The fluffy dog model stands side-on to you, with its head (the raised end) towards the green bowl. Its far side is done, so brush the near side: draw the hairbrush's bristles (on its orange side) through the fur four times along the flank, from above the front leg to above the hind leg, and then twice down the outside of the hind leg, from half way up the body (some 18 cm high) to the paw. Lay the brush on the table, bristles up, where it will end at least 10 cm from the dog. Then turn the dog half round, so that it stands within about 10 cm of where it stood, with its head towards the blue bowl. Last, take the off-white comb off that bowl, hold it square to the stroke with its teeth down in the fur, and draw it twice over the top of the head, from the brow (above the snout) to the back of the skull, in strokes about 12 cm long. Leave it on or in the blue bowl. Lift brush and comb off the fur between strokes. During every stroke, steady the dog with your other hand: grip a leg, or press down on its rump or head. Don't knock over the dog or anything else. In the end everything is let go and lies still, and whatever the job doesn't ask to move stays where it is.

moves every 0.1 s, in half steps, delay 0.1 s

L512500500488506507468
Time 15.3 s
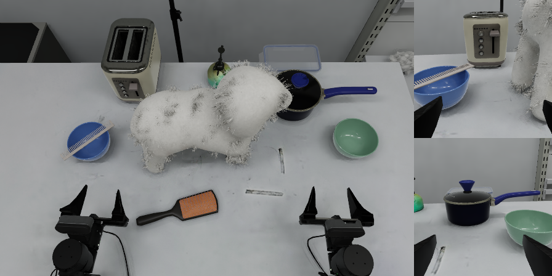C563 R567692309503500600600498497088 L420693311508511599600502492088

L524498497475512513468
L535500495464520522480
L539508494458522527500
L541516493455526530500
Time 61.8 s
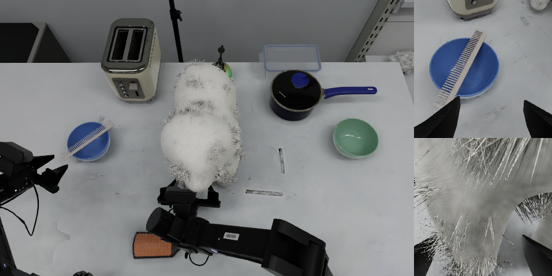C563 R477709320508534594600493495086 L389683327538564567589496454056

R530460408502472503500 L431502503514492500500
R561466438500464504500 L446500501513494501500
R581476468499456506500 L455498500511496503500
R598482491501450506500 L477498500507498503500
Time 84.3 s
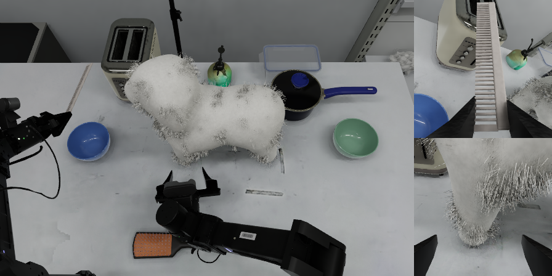C563 R474701324488534593599493515086 L400665350550551571584451476026

R492492486499490503500 L451576486513550546490
R492500498 L455570481517552539490
R492500498 L459568476520552535490
R493500497 L461566475524552530490
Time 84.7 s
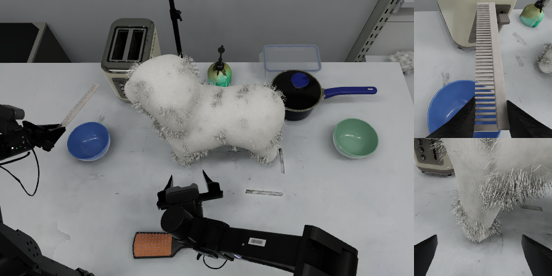C563 R474700322486534593598493518086 L392677348554559561583473452026

R493500497 L462566474526554526490
R494500499 L470582479526544519490
R496498498 L478594481524536511490
L491588489515522505490
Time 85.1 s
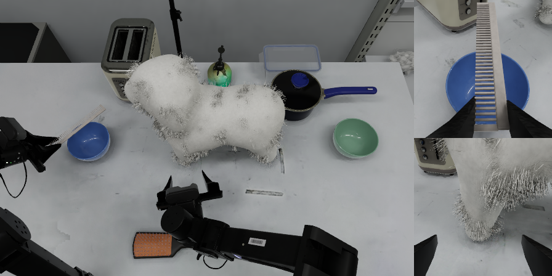C563 R473700322484534593598494519086 L384695343561560552567496426026

L497578495510512501490
L503554498506504499490
L504540500
L503518501502500496527
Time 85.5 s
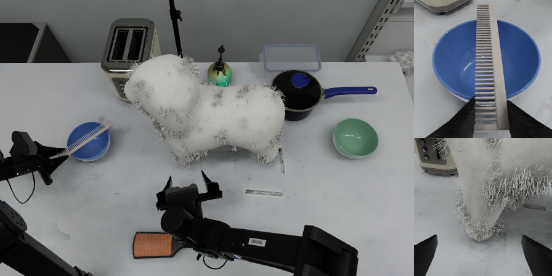C563 R473700322484534593598494519086 L384707342562559551563500422026

L503506501502500496527
L504500500501500494522
L503500498500500496505
L503500498
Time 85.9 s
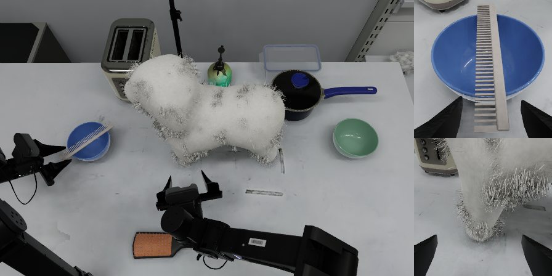C563 R473700322484534593598494519086 L384708342562559551563501422051

L503500498
L503500498
L487476482
L468452468499496498500
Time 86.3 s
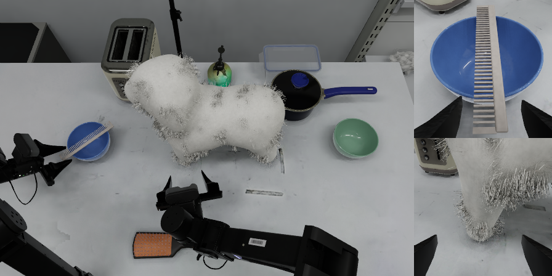C563 R473700322484534593598494519086 L383707341563558551563500422052

L459422450499476498500
L465402437499460498500
L473404446499454498500
L481424458499456498500
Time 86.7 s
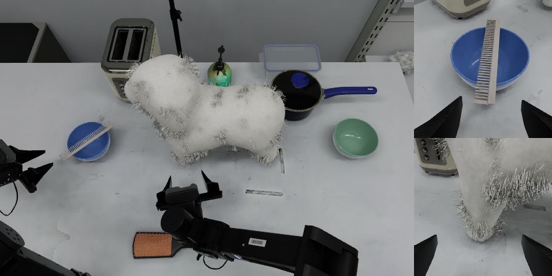C563 R473700322484534593598494519086 L376690331551558563577501436052

L492462479498472497500
L493486493499488498500
L496504500
L497502499
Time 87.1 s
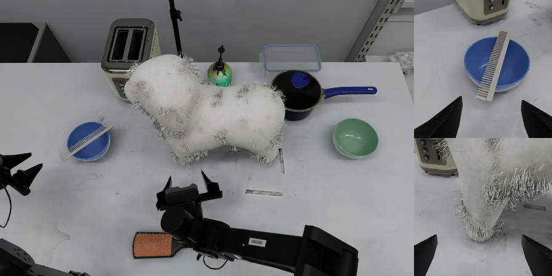C563 R473700322484534593598494519086 L375685329545557569584500445052

hold
hold
hold
hold
hold
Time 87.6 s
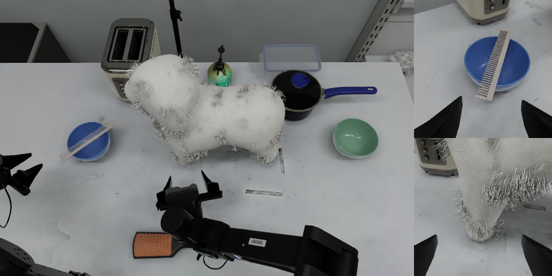C563 R473700322484534593598494519086 L375685329545557568584499446052

hold
hold
hold
hold
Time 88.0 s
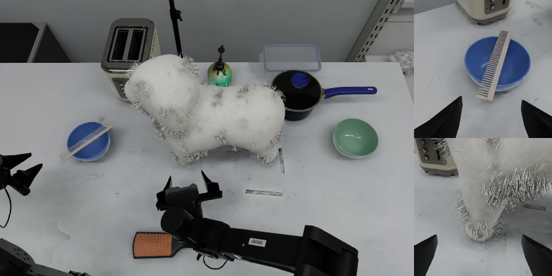C563 R473700322484534593598494519086 L375685329545558569584500446052

hold
hold
hold
hold
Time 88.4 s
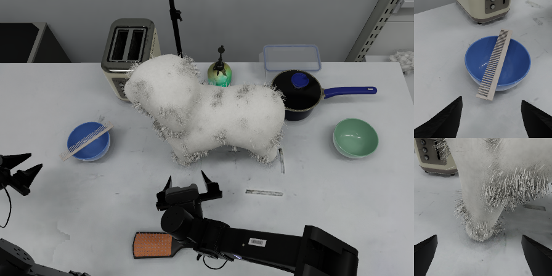C563 R473700322484534593598494519086 L375685329544558569584500446052

done
